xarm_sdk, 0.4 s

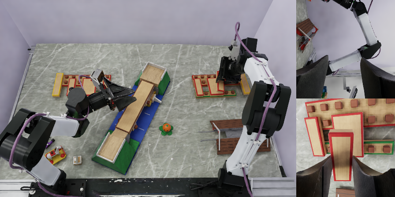R 443 -354 100, 47 17 -87, -6 -97 -22, 31. L 287 36 228, 45 -89 9, -2 9 100, 53. Camera -189 9 974, 52 -4 -85, -2 -100 3
right.set_servo_cartesian([443.2, -353.7, 100.0, -165.8, -26.7, -9.9])
right.set_gripper_position(306)
left.set_servo_cartesian([287.4, 36.5, 228.2, 84.8, 1.1, 26.5])
left.set_gripper_position(518)

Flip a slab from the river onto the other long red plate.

right.set_servo_cartesian([443.7, -402.9, 76.4, -177.6, -17.1, -1.2])
right.set_gripper_position(0)
left.set_gripper_position(519)
